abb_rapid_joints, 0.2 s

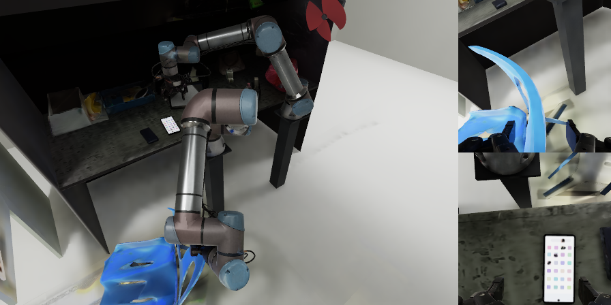R joints 146 -58 72 -104 -90 62, 282 360 174, 0 0 -100, 8 100 0, 88. L joints 234 -44 73 -78 -113 2, -477 607 33, 71 -3 -71, -34 -89 -31, 63. Camera -885 761 917, 61 -40 -69, -55 -84 0
T_ROB_R: MoveAbsJ [146.3,-57.6,71.7,-103.9,-89.7,61.6], vmax, fine, tool0;
T_ROB_R: g_MoveTo 87.6;
T_ROB_L: MoveAbsJ [234.4,-44.3,73.0,-78.1,-112.8,1.9], vmax, fine, tool0;
T_ROB_L: g_MoveTo 63.3;

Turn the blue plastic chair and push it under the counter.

T_ROB_R: MoveAbsJ [145.6,-61.2,73.3,-101.7,-89.7,61.1], vmax, fine, tool0;
T_ROB_L: MoveAbsJ [234.2,-44.8,74.6,-79.4,-113.2,1.3], vmax, fine, tool0;
T_ROB_L: g_MoveTo 22.5;
